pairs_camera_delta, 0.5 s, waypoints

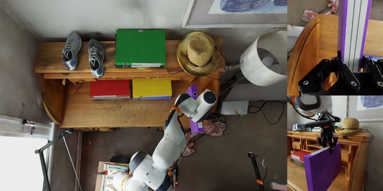R 360 84 1318, 7 22 97, -99 12 4, 39. Camera 1794, 0 -25 -97

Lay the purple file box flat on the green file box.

position x=-164 y=+21 z=-159 rotation rx=+9.4 ry=+8.1 rz=-29.8 grip=-39
